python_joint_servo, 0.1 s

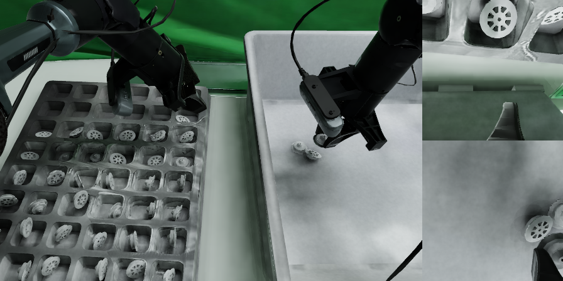R joints 14 121 -100 12 64 -101, 437 -148 66, 8 20 -98, 92 35 14, 19. L joints -16 132 -116 -31 57 -104, 506 68 88, 22 -52 -82, 97 24 11, 53. Camera 29 33 509, 66 1 -75, 2 -100 1
right.servo_j([0.253, 2.119, -1.747, 0.218, 1.124, -1.771])
right.gripper.move(0.019)
left.servo_j([-0.272, 2.308, -2.019, -0.535, 0.999, -1.810])
left.gripper.move(0.053)

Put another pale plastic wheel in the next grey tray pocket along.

right.servo_j([0.207, 2.058, -1.703, 0.339, 1.099, -1.666])
right.gripper.move(0.004)
left.servo_j([-0.257, 2.246, -1.943, -0.632, 0.977, -1.693])
left.gripper.move(0.054)
